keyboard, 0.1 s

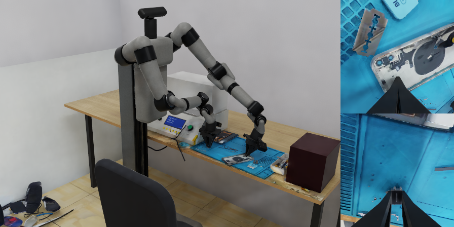R 203 805 1722, -4 100 1, 87 4 -49, 12. L 380 808 1621, -39 92 -6, -91 -39 -16, 0. Base. Camera 822, 0 34 94, 100 0 0

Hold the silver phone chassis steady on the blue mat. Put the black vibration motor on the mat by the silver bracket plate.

R> f1 x4
